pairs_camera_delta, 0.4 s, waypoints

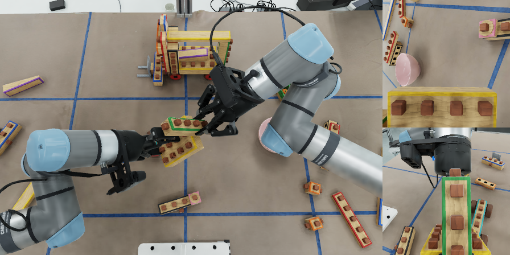R 17 -3 618, -67 49 55, -35 -87 35, 32. L -61 47 672, 66 2 75, -67 48 57, 78. Camera 805, 0 -35 -94

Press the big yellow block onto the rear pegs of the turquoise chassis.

R: position x=-4 y=+4 z=+5 rotation rx=-1.0 ry=-1.3 rz=+0.5 grip=-32 | L: position x=+0 y=+0 z=+0 rotation rx=+0.1 ry=+0.1 rz=-0.1 grip=-40
